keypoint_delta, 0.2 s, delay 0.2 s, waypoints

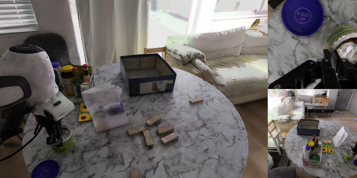R -256 490 377, -2 100 -1, -25 0 97, 9. Camera 571, 0 57 82, 100 -1 0

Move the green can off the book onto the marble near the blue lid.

R516493465504500510506500492
